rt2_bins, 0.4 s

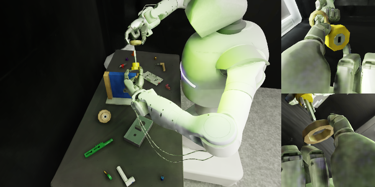R 430 -59 399, -7 85 -52, -100 -9 -1, 57, tips -57 -56 202, -56 -127 201, -29 -73 101, -9 -76 96, 11 -84 87. L 421 51 307, -23 -94 23, 80 -32 -51, 42, tips -48 71 197, -48 124 197, -23 80 98, -2 81 92, 15 86 84. Camera 364 727 826, 4 -70 -72, -100 -5 0

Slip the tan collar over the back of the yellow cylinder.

0 128 135 133 131 128 131 215 128 128 128 128 128 128 128 128 128 128 128 128 128 128 128 128 128 128 128 128 128 255 128 128 128 128 128 128 128 128 128 128 128 128 128 128 128
